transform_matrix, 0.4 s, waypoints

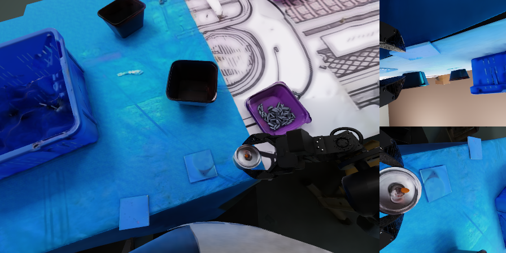R 240 -96 83, 0 71 -71, 100 0 0, 76. L -28 250 43, 99 6 -14, 15 -17 97, 42. Camera 145 40 649, 32 7 -94, 5 -100 -6
right matrix: 0.000 1.000 -0.001 0.240 0.708 0.000 0.706 -0.096 0.706 -0.001 -0.708 0.083; gripper: 0.076
left matrix: -0.033 0.147 0.989 -0.028 0.983 -0.173 0.059 0.250 0.180 0.974 -0.139 0.043; gripper: 0.042

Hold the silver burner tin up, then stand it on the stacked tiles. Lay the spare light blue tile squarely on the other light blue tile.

right matrix: 0.000 1.000 -0.001 0.240 0.708 0.001 0.706 -0.096 0.706 0.000 -0.708 0.083; gripper: 0.035
left matrix: -0.178 -0.004 0.984 -0.028 0.984 -0.001 0.178 0.247 0.000 1.000 0.004 0.003
